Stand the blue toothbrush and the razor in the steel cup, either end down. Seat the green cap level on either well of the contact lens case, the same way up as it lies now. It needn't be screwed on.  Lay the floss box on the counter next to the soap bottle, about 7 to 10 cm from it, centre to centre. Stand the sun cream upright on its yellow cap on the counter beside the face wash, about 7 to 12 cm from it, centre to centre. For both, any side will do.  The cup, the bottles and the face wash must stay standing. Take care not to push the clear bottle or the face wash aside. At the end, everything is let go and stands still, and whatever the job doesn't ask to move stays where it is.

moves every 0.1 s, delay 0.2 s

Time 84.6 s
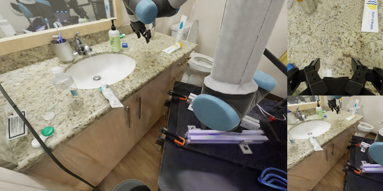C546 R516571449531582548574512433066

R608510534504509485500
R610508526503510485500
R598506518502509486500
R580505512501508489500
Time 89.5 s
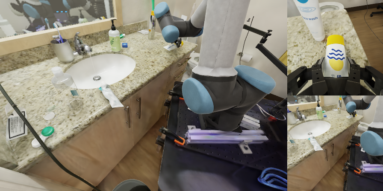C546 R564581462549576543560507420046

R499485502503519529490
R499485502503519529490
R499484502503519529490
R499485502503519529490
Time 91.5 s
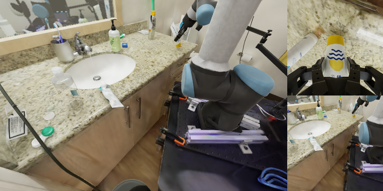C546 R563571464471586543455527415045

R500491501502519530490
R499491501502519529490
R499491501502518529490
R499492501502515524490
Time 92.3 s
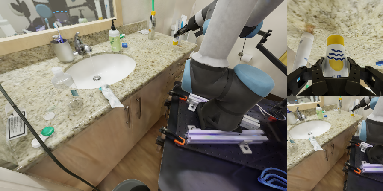C546 R563566465451566557426503433045

hold
hold
hold
hold
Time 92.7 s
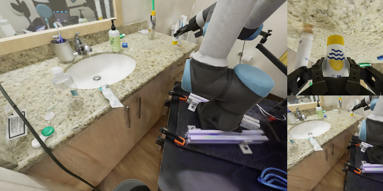C546 R563566465450564558424500435045

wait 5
R500508500
R500523500
R500530500
R500526500
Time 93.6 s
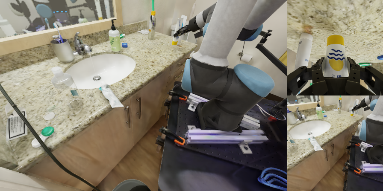C546 R563568465450564558424499435045

R500519500
R500511500
R500505500
R500503500
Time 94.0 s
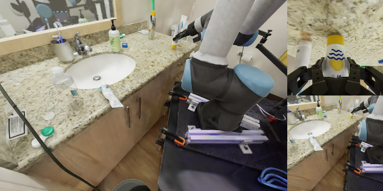C546 R563573465450564558424499435045

hold
hold
hold
R500499500500500499519
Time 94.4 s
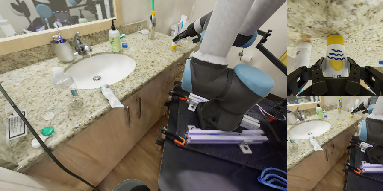C546 R563574465450564558424499435045

R500499500500500499519
R500499500500500500519
R500499500500500500519
R499499500500500500517
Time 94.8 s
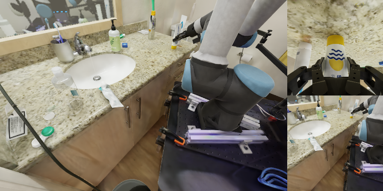C546 R563574465450564558424500435047

hold
hold
hold
hold
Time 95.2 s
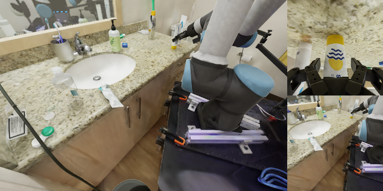C546 R563574465450564558424500435064

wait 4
R503497498
R505494495
R511486487
R517479480
R524466472
R528455466
R526453468
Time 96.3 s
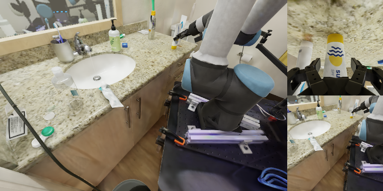C546 R566570462450564558424500435064

R522455472
R515468481
R509480488
R505489493
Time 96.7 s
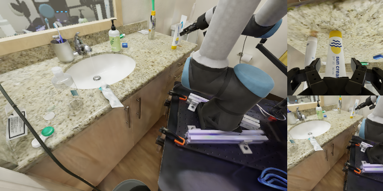C546 R572558454450564558424500435064

R503495497
R502497499
hold
hold
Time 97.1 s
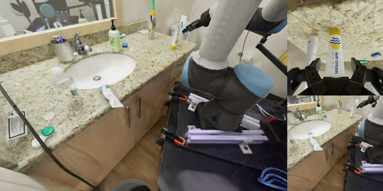C546 R573556453450564558424500435064

hold
hold
hold
hold
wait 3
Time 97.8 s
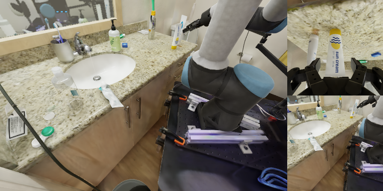C546 R573556453450564558424500435064

hold
hold
hold
hold
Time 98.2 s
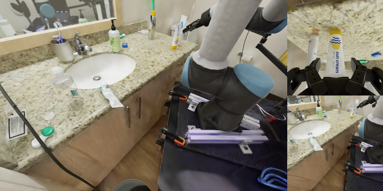C546 R573556453450564558424500435064

hold
hold
hold
hold
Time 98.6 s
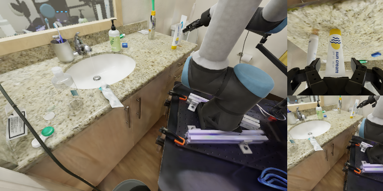C546 R573556453450564558424500435064

done
